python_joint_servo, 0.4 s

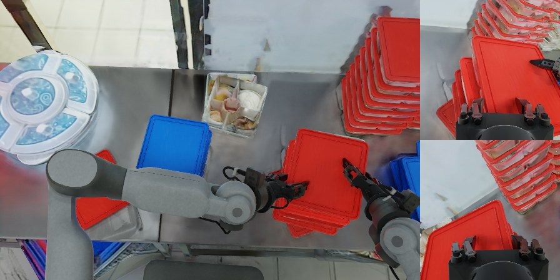R joints 8 -14 -46 121 134 -16 28, 502 -414 284, 78 9 -61, -25 -86 -44, 64. L joints -34 -79 73 -104 -142 -5 -44, 452 -260 273, 47 -64 -61, -43 -77 47, 59. Camera 117 -35 1261, 41 3 -91, 7 -100 0
right.servo_j([0.145, -0.252, -0.803, 2.114, 2.339, -0.281, 0.491])
right.gripper.move(0.064)
left.servo_j([-0.601, -1.387, 1.270, -1.807, -2.473, -0.080, -0.766])
left.gripper.move(0.059)

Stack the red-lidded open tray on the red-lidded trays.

right.servo_j([0.131, -0.244, -0.831, 2.115, 2.323, -0.287, 0.428])
right.gripper.move(0.079)
left.servo_j([-0.569, -1.380, 1.267, -1.828, -2.439, -0.091, -0.749])
left.gripper.move(0.075)
